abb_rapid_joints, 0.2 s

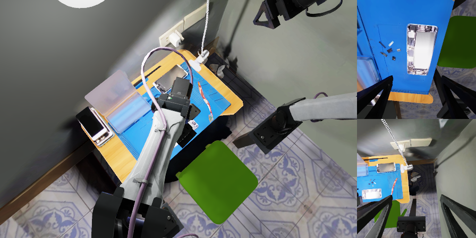R joints -13 75 91 -78 -6 -11, 279 -356 323, 48 0 -88, -2 -100 -1, 90. L joints -53 110 82 -60 -1 30, 223 26 94, 3 0 -100, -99 -13 -3, 90. Camera 110 95 707, 21 -16 -96, -61 -79 0
T_ROB_R: MoveAbsJ [-13.0,75.0,91.3,-78.4,-6.2,-10.7], vmax, fine, tool0;
T_ROB_R: g_MoveTo 89.6;
T_ROB_L: MoveAbsJ [-52.5,110.3,81.8,-60.3,-1.2,29.8], vmax, fine, tool0;
T_ROB_L: g_MoveTo 89.5;

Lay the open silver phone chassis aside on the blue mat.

T_ROB_L: MoveAbsJ [-53.9,114.8,84.1,-60.0,-0.3,33.4], vmax, fine, tool0;
